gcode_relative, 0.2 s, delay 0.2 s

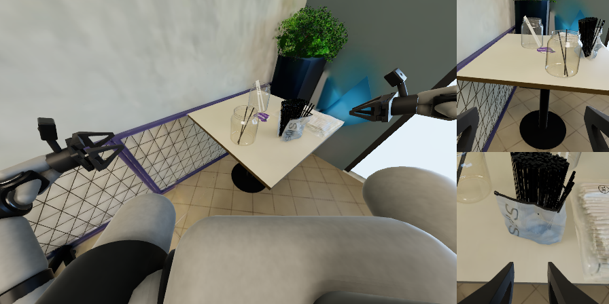R 515 -417 259, 68 51 -53, 63 -77 6, 27. L 372 425 231, 75 -66 -6, -66 -75 1, 89. Base. Camera 65 58 498, 70 1 -72, 1 -100 0

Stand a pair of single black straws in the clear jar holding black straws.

T1 G91 G1 X0.0 Y0.0 Z0.0 A0.0 B0.0 C0.0 S27.5
T2 G91 G1 X0.0 Y0.0 Z0.0 A0.0 B0.0 C0.0 S89.0
M100 (base) 9.4 2.1 0.3
